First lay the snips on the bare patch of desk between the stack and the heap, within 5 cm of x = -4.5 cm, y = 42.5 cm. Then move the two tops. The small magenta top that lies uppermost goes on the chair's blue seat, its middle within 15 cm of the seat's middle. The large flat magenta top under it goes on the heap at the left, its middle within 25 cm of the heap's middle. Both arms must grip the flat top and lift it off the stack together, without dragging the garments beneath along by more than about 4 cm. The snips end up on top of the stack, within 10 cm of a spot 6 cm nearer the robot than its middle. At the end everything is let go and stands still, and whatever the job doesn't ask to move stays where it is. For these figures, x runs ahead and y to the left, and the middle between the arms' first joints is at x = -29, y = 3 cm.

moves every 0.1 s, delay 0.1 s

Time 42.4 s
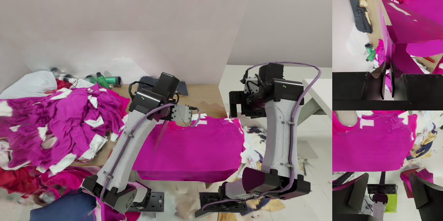C551 R575630347500588547600497506087 L490618353510582556480557420009

hold
hold
hold
hold
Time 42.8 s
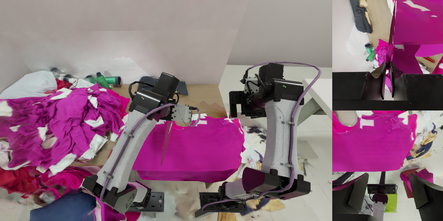C551 R575630347500588547600497506087 L490618353510582556480557420009

hold
hold
hold
hold
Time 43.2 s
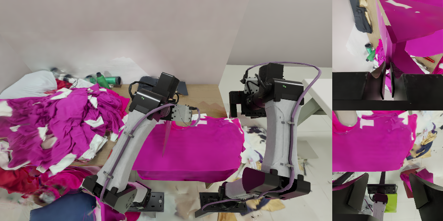C551 R575630347500588547600497506087 L490618353510582556480557420009

hold
hold
hold
hold
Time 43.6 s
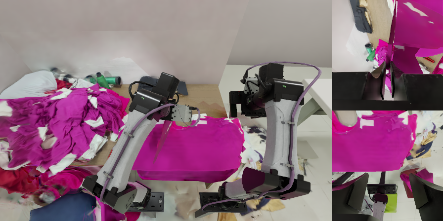C551 R575630347500588547600497506087 L490618353510582556480557420009

hold
hold
hold
hold
